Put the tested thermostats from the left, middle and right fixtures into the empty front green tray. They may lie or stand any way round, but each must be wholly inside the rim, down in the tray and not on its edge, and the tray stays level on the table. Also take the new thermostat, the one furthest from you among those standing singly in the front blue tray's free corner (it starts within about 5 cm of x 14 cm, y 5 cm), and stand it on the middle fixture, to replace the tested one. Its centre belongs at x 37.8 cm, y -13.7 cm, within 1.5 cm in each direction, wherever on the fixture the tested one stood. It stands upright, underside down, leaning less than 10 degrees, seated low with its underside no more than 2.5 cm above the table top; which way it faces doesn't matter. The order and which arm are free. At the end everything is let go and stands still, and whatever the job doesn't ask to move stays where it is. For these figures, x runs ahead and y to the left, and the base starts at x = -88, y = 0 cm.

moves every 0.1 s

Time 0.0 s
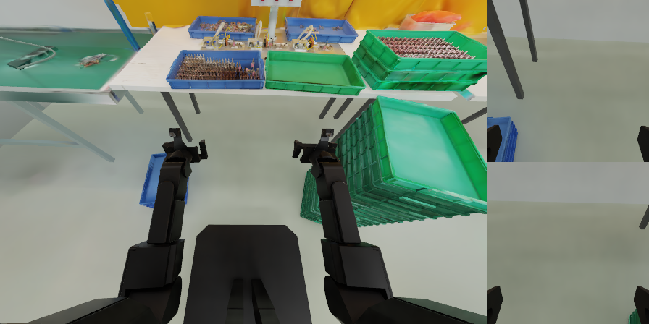C560 R566610337501536593600500499099e575608217 L448610337498535594600499503099e439608216

R501490497497499500500 L499489497497501500495 B500500498
R501479494494498500500 L501480493493502499495
R503456491492498499487 L499454491492503500488
R506442490490497498487 L496438490491504501492
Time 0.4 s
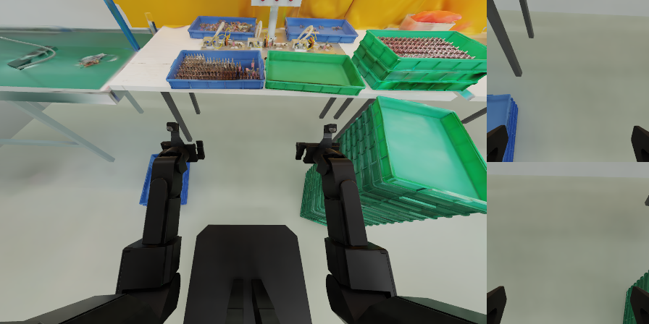C560 R566606331498553585600502501089e577607219 L448605332501552585600498501088e437608220

R506427492493496498484 L495427490492505501487
R507427492493497498492 L495429488491505501491
R506431490492497498487 L495431488491504502486
R505433490492497498492 L495434488491504503492
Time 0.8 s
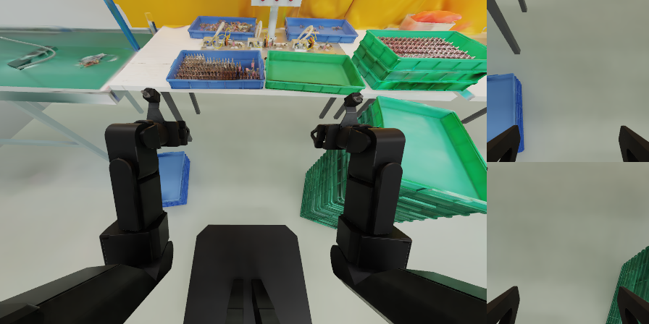C560 R567583326493568573600506504071e588600236 L447581327506567574600494497070e425600238

R506433492492497497486 L497434490491504503486e324344587
R509439487487493489491e662307587 L493442483483508512491e335294588
R506441495484495490485e604305583 L497446493480505510485e397293586
R508441504482498491490e557322567 L493449503479500510490e444311572
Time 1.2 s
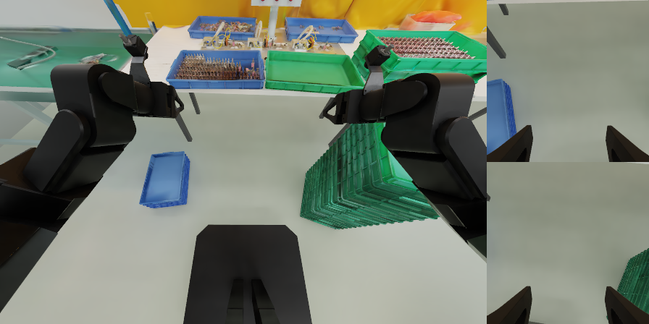C560 R563563326486576564599507514052e626561262 L454561329515573567599493485050e389561265

R514455518487503491488e525371546 L486464517483494510489e475357552
R514466532494506493494e505419531 L485474531491490509500e497406537
R506480540500505495500 L493488539498491506500e512456527
R495501536499503499500 L508505536498496502500
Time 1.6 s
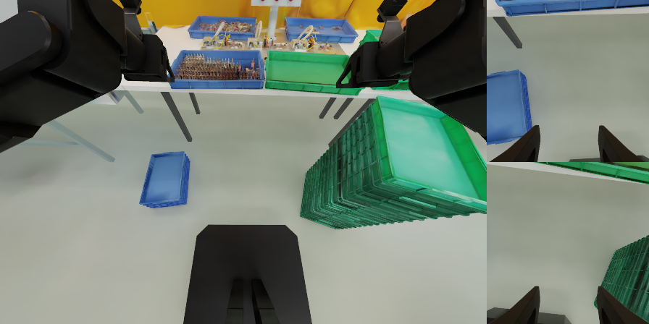C560 R565552337494581558600501509043e630530275 L452550340504579561600500494042e386528280

R489503537 L516508534498498501500
R492496539502502500500e485486521 L514503536501497500500
R498496525502503500500e493480512 L507503522e511487514
R499494521502502498493 L506505518499498501493e510484512
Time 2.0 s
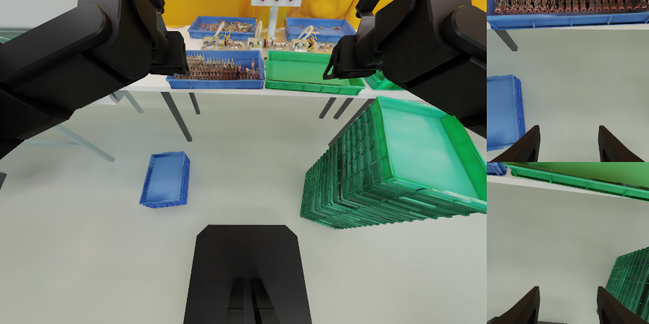C560 R562552348494580559600501508041e625528282 L457552350504579562600499496041e393527287

R496498521501501499493 L503500520501498502493
R495499524 L506503522
R495497520e492486510 L508504517500498500500e512492511
R498496516e495483507 L505504513e509488509
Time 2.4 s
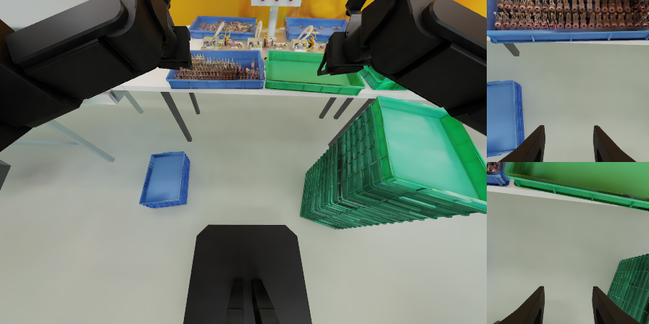C560 R559553355494580559600501508035e622526286 L459551358502577564600499499035e397524291

R501493514503502499500 L503501510
R499497512 L504503508
R497498510 L505504508
R498499509e496490505 L505504507499500501500
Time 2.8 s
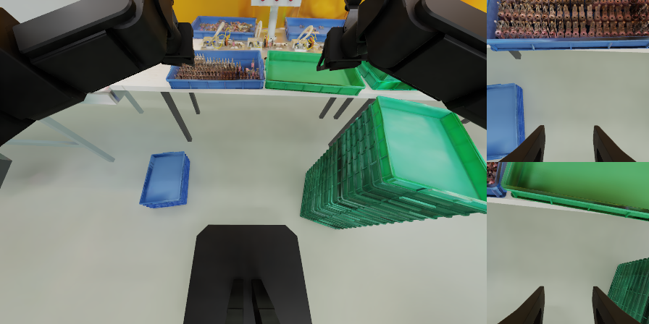C560 R559552359495579560600502507035e620524287 L460551361501577564600499499035e399522293

R498498509e496488504 L504503507
R500494510 L504503507500499500500e506492505
R500495508 L504502505e505491504
R498497505 L501501502
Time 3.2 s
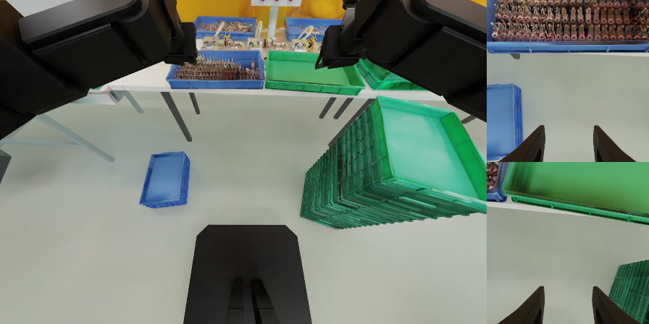C560 R559552361495579561600502506035e619522288 L461551363501577564600499500035e400520294

R499497503 L501502501
R499497502 L502503500
R499497502 L502503500
R499497502 L502503500
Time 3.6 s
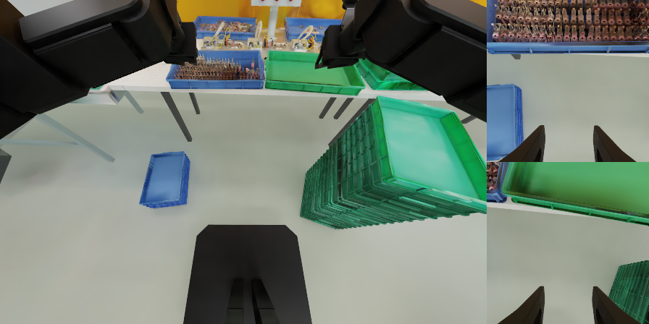C560 R559552361495579561600502506035e619522288 L461552364500577564600499500035e400520294

R499497502 L501502500
R499497501
hold
hold
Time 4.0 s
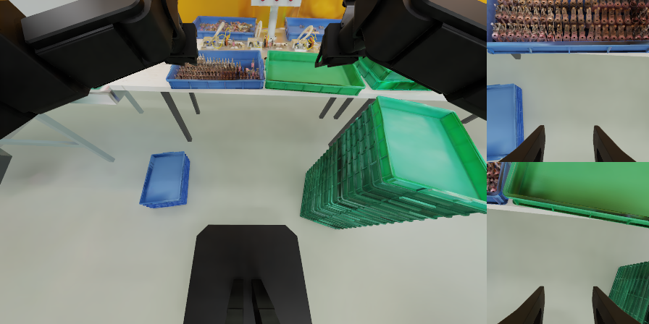C560 R559551361495579561600501506035e619521289 L461552364500577564600499500035e400520294

hold
Re501485500
Re500470499
R505496501e500461498
R505498499e500461496
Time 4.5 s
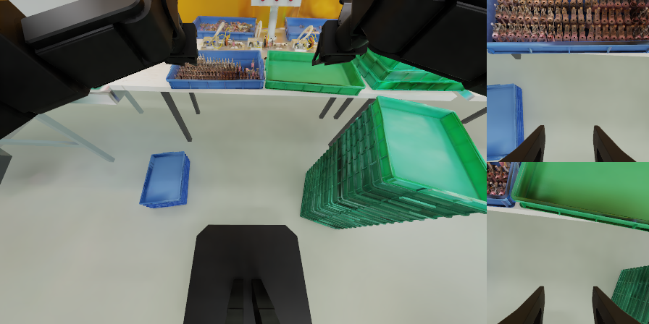C560 R556550362493579561600502508035e618512289 L461552364500577564600500500035e400520294

R507503498e498459495
R506502498e494455496
R505497500e492452495
R505498500e490453495
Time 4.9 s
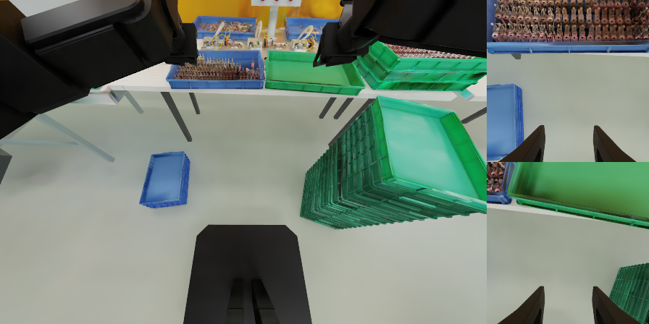C560 R557551362494579561600501508035e617500288 L461552364500577564600500500035e400520294

R504501500
R504501500
hold
hold
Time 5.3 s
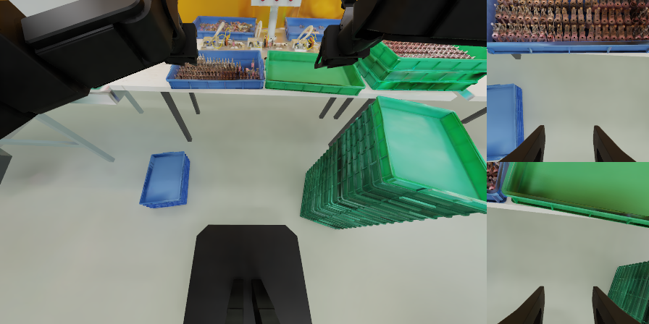C560 R559551362496579561600500507035e616495288 L461552364500577564600500500035e400520294

R499498500
hold
R500502499
hold
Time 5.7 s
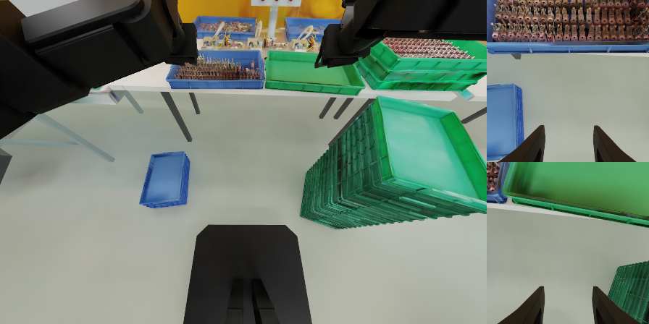C560 R558551361496579561600501506035e615493287 L461552364500577564600500500035e400520294

hold
hold
Le500484500
Le501469500
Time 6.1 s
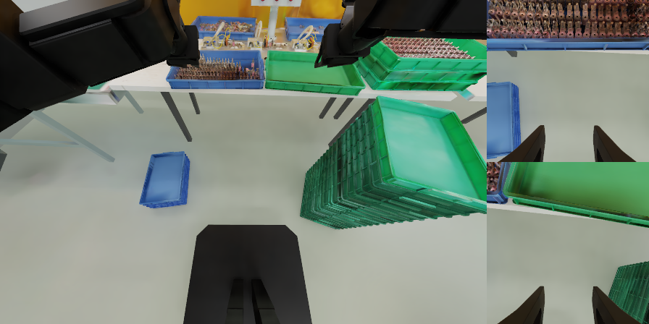C560 R558551361495579561600501506035e615493287 L462553364501577563600498500035e401517295

L496495501502500503500e501462498
L497498498e500472497
L494501498
L494501499
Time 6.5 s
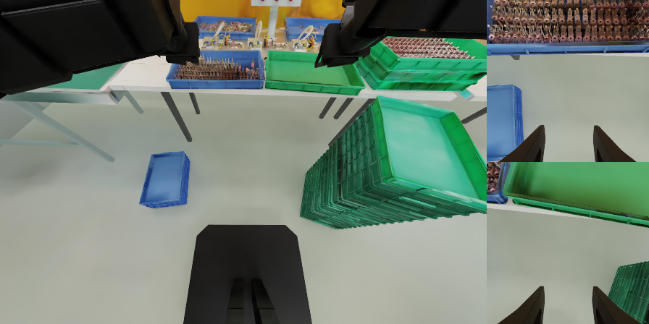C560 R558551361495579561600501506035e615493287 L462552364501577564600500499035e401510295

L496501499
L498499500
L500497501
hold
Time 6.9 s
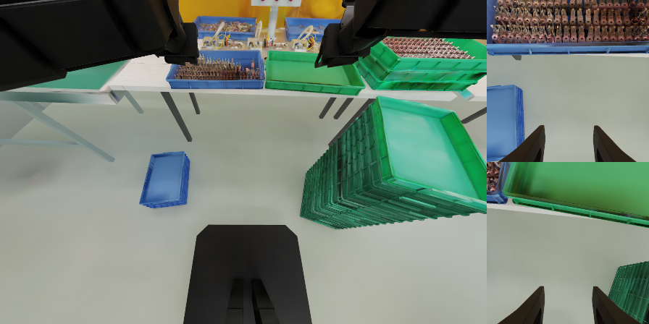C560 R558551361495579561600501506035e615493287 L461552364500577564600500500035e401508294

hold
hold
hold
hold
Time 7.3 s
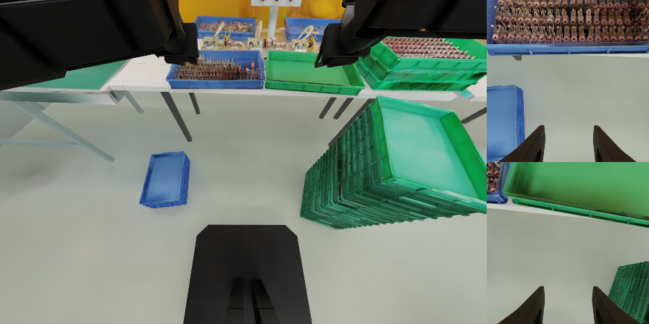C560 R558551361495579561600501506035e615493288 L461552364500577564600500500035e401508295

hold
B505499500
B510498500
B515497499
B518497499
B520496499
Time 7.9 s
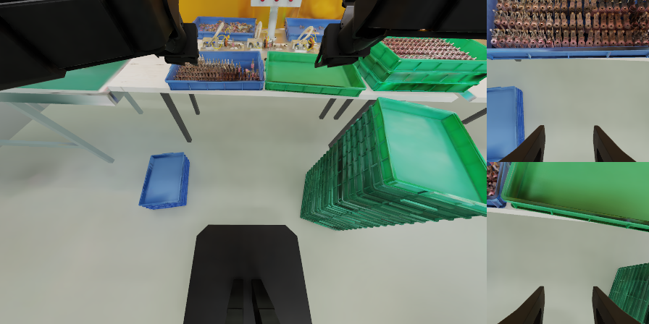C560 R560552361496579561600501506035e616494287 L463552364500577564600500499035e403509295

B520496499
B520496499
B520496499
B520496498
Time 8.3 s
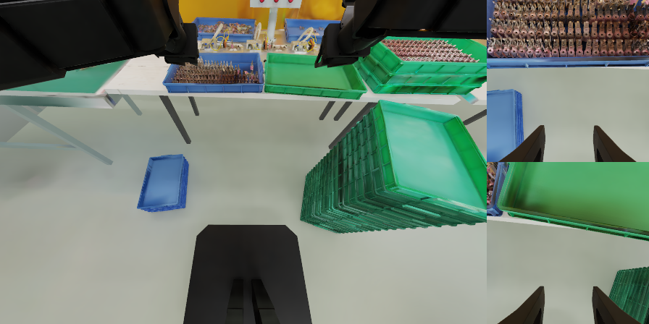C560 R560546361495579561600501506035e616488286 L463546363500577564600500500035e403502294

B520496499
B520496499
B520496499
B520496499
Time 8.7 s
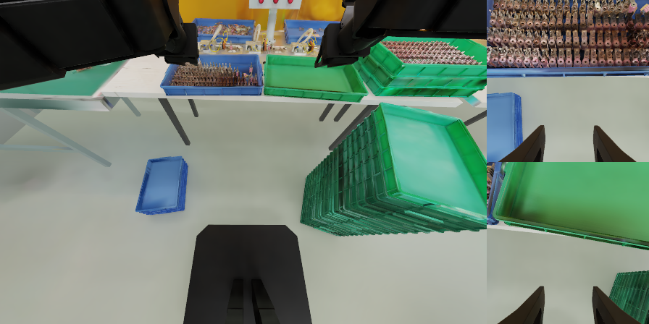C560 R558551367494579561600501508035e616493294 L460552368499577564600500502035e402508297

B520496498
B520496498
B520496498
B520495499
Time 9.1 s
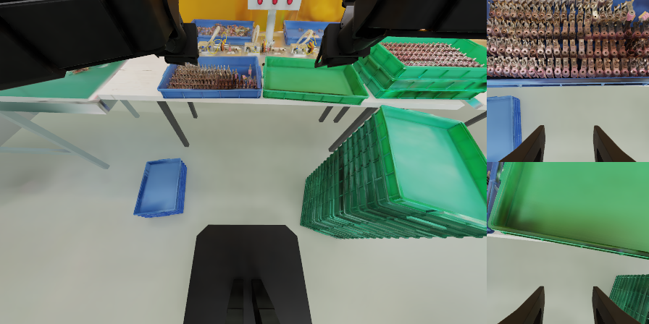C560 R558553363495579561600501506035e614495289 L461554366500577564600500500035e401510296

B520495499
B520495499
B520496499
B520496499
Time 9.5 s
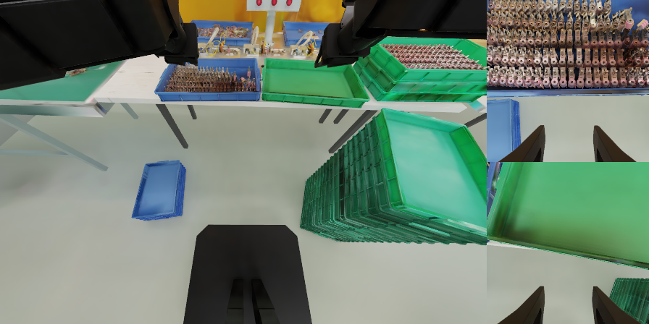C560 R559552363495579561600501507035e616494290 L462553365499577564600500501035e402509295

B520496499
B520496498
B520496498
B520496499
